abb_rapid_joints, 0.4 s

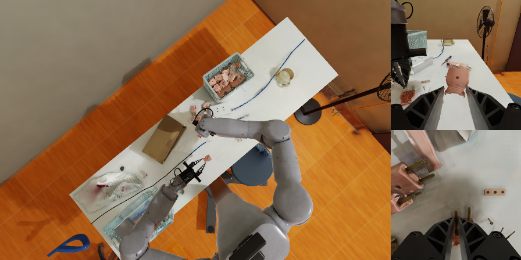R joints -39 -49 14 -84 160 -25 -74, 405 -174 28, -2 0 -100, -96 -30 1, 3. L joints 16 -53 49 -94 -57 -42 -9, 265 -48 102, 0 -97 -23, -100 0 0, 27. Camera 394 -83 1129, 3 -5 -100, -65 -76 1
T_ROB_R: MoveAbsJ [-39.1,-49.3,14.4,-84.3,159.6,-25.1,-74.2], vmax, fine, tool0;
T_ROB_R: g_MoveTo 3.1;
T_ROB_L: MoveAbsJ [16.3,-53.2,49.5,-93.8,-57.2,-42.5,-8.7], vmax, fine, tool0;
T_ROB_L: g_MoveTo 27.2;

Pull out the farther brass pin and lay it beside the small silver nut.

T_ROB_R: MoveAbsJ [-38.0,-48.4,14.8,-85.9,159.8,-25.6,-75.5], vmax, fine, tool0;
T_ROB_R: g_MoveTo 0.0;
T_ROB_L: g_MoveTo 21.3;
